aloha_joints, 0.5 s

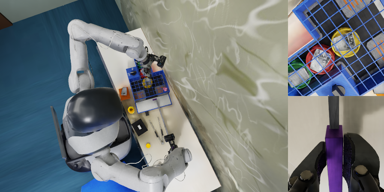R joints 52 -66 -88 -95 -17 -38 2, 412 -315 57, 0 14 -99, 100 -4 0, 17. L joints 114 31 -130 -111 -25 -2 -52, 448 222 272, 39 -32 -86, -63 -78 1, 119. Camera 227 -186 1360, 9 23 -97, 94 -33 1
[1.995, 0.535, -2.264, -1.934, -0.443, -0.034, -0.901, 0.99, 0.907, -1.147, -1.544, -1.667, -0.293, -0.666, 0.031, 0.14]

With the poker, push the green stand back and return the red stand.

[1.995, 0.535, -2.264, -1.934, -0.443, -0.034, -0.901, 0.99, 0.713, -1.040, -1.601, -1.290, -0.572, -0.776, -0.259, 0.00]
